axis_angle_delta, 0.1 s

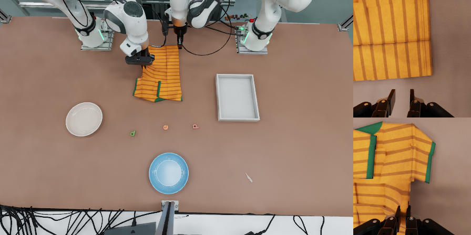R 257 -162 108, 0 -6 -100, 2 -100 6, 12. L 83 42 79, 0 2 -100, -100 4 1, 28. Camera 838 24 930, -32 0 -95, -2 100 1

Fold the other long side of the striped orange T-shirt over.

right position: 0.5 3.1 0.2; rotation: -1.00 0.05 -0.08 6.0; gripper: 0.0
left position: 3.0 8.4 2.4; rotation: -0.61 0.00 -0.80 2.5; gripper: 2.7
